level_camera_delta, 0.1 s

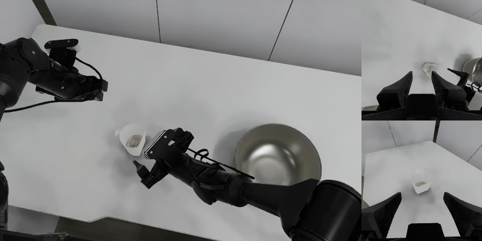R -73 755 278, -61 58 54, 65 -1 76, 100. L -214 644 370, 27 94 20, 96 -25 -12, 47. Camera 853, 0 90 43, 100 0 0

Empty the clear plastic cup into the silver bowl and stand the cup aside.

R484521517501500500500 L500500500500500500499
